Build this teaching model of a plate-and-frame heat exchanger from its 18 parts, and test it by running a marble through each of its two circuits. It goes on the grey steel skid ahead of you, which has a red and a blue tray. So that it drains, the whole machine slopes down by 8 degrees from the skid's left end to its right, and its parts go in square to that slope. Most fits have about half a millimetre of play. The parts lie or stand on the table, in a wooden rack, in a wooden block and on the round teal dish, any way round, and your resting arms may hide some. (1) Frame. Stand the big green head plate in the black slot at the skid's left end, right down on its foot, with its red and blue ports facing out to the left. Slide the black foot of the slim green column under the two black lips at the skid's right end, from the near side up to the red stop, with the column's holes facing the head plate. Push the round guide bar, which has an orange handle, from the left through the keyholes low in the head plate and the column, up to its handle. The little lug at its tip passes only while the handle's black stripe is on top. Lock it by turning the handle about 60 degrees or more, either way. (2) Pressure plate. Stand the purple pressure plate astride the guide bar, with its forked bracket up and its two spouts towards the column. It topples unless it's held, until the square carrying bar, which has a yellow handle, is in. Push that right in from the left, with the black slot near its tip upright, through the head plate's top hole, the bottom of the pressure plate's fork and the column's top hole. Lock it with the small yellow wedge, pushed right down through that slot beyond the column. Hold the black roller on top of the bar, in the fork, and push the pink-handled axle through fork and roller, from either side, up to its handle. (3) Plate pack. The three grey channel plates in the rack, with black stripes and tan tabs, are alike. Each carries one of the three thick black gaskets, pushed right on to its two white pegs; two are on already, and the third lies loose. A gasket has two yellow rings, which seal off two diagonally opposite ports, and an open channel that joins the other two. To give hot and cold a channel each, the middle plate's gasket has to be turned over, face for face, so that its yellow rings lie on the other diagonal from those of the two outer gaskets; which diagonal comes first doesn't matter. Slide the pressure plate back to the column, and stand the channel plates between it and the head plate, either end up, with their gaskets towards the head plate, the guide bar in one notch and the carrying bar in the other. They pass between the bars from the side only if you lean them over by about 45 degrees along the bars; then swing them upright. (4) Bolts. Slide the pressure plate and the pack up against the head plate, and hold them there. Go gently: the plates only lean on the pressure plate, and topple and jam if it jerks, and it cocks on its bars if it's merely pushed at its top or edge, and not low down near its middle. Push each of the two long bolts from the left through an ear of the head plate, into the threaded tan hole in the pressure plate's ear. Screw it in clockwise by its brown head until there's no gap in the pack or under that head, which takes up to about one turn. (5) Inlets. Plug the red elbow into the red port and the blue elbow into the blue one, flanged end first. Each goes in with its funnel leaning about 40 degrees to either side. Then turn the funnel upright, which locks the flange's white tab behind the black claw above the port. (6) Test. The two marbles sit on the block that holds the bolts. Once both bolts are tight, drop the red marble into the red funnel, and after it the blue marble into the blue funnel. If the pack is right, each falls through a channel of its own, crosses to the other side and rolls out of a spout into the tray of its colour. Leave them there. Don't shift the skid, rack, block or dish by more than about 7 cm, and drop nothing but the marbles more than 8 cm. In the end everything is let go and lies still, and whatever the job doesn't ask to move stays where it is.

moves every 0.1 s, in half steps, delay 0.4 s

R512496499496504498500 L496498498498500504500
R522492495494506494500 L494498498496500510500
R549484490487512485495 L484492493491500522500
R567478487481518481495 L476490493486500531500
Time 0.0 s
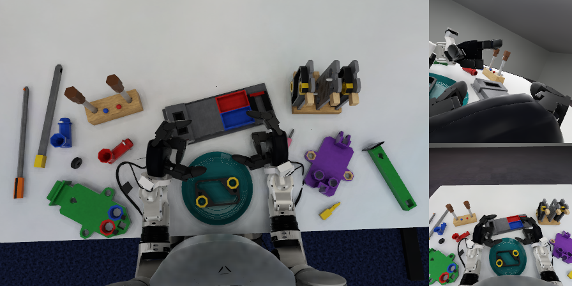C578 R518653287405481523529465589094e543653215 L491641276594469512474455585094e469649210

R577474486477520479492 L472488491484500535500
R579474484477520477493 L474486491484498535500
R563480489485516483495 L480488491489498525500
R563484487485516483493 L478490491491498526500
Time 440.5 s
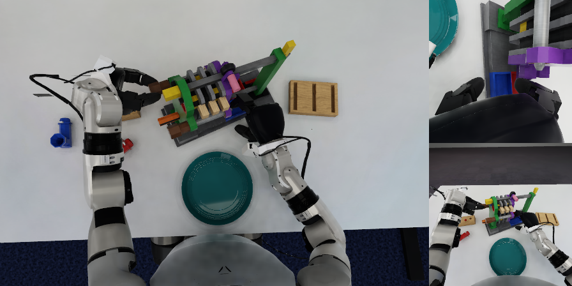C578 R514659300441573534472442576046e559645232 L468639307593537501475560576042e454618254

L494496502500496502484
L494496502500496502484
L494496504500496502485
L496498502
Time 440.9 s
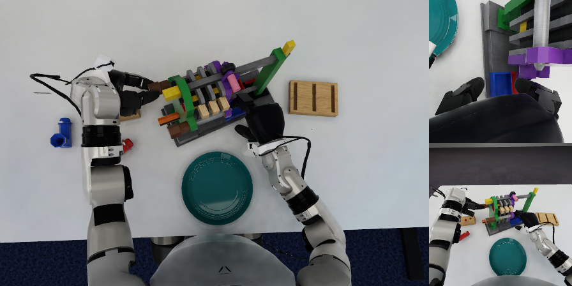C578 R514659300441573534472442576046e559645232 L468640307594534500476567571027e455615255

L496498502
L498496502
L498498502
hold
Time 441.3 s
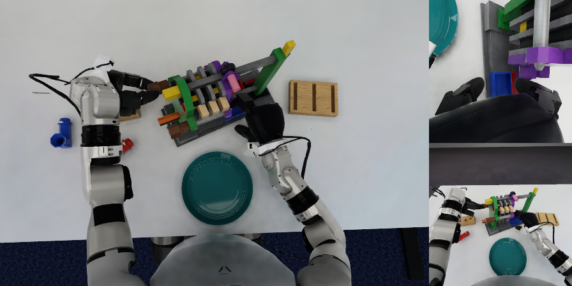C578 R514659300441573534472442576046e559645232 L467639306594534500476567570026e455614255

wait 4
L500498502506500502490
L502498502512502505490
L504500502524504509490
L506500502531504514490
L506498502537504518490
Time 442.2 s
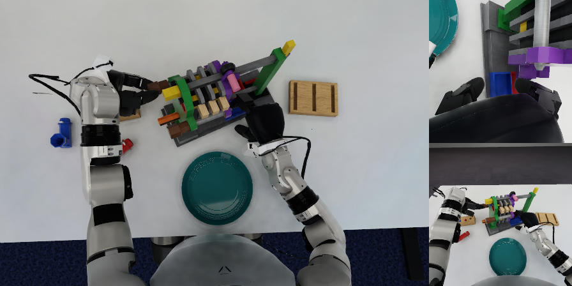C578 R514659300441573534472442576046e559645232 L467639307594534501475567570026e455615255

L506498502539506518490
L506496502541508516490
L508494502543508516490
L508492502543508516490
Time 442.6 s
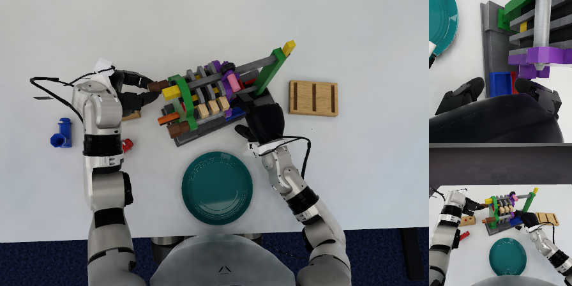C578 R514659300441573534472442576046e559645232 L467640307591540504472555579026e454620252

L508492502543510518490
L508492502543510518490
L508490502545510518490
L500500500500500500490
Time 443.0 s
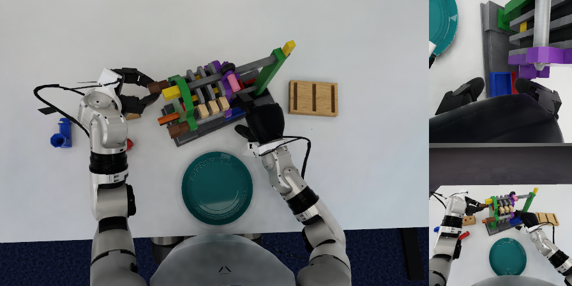C578 R514659300441573534472442576046e559645232 L467641307586550514469529591024e453629247

L500500500500500500490
hold
L502500500508500502490
L502500500502500500530
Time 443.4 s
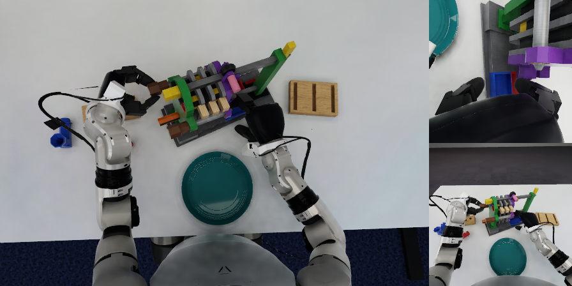C578 R514659300441573534472442576046e559645232 L467641307581554520470509595024e454634243

L502500500502500500530
L502502498500500498522
L502508496498500498515
L502508496498502498510
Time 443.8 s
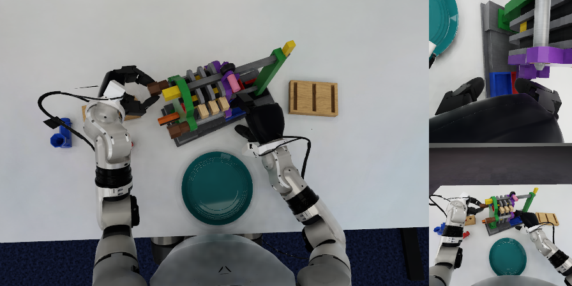C578 R514659300441573534472442576046e559645232 L466641307581555520470510595025e454633243

L502508496498502498508
L502506498498502498507
L502504498498500498506
L502504498498500500505
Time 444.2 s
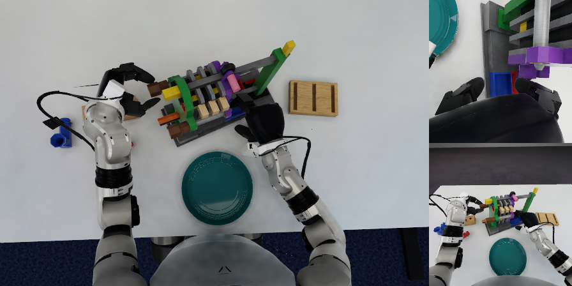C578 R514659300441573534472442576046e559645232 L466640308581555521470508595040e454633243

L500502500498500500505
L500502500498500500505
L500502500500500500505
L500498500500500500505
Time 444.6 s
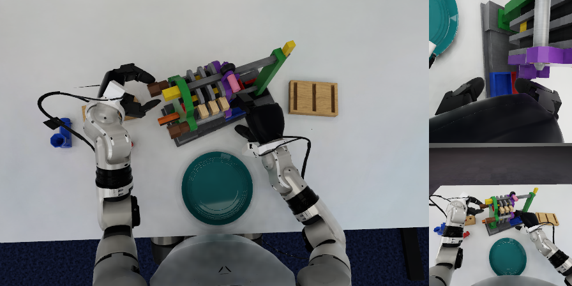C578 R514659300441573534472442576046e559645232 L467641307582554521470509595042e454634243

L500498500500500500505
L502496500498500498500
L504492500494502496500
L504488500490504494500
L504488498486506491500
L504492498488504493492
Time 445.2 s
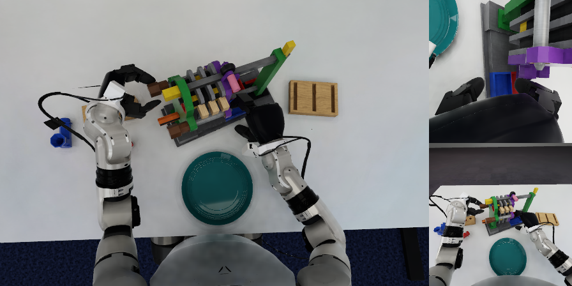C578 R514659300441573534472442576046e559645232 L467641307582554520470510595042e454633243

L504496498490502496492
L502498498494502498475
L500500500498500498477
L500500500500500500484
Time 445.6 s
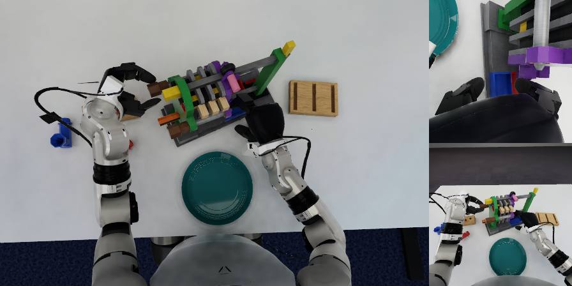C578 R514659300441573534472442576046e559645232 L467639307584552516473515595042e454632245

L502498500500500500495
L502498500500500498495
L502500500500502498495
L502498500500502500486
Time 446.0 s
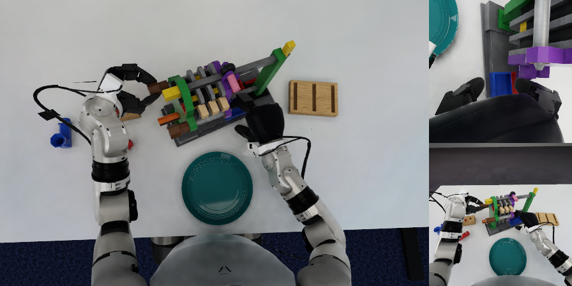C578 R514659300441573534472442576046e559645232 L467639307585552514473519595025e453631245

hold
hold
hold
hold
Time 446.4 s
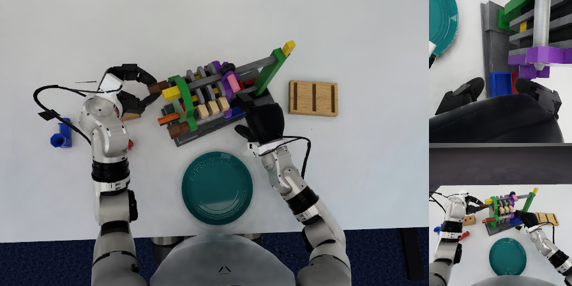C578 R514659300441573534472442576046e559645232 L467639307585551514473519594025e453631245

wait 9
L500500500506500502490
L502500500510502504490
L504500502524504509490
L506500502531504514490
L506500502539506516490
L504498500541506518490
L504498500543506518490
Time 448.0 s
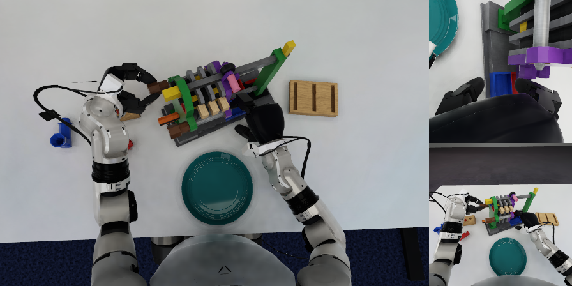C578 R514659300441573534472442576046e559645232 L468639307583553515474513596025e454632244

L504498498543506518490
L504498498543508518490
L504498498543508518490
L504498498543508518490
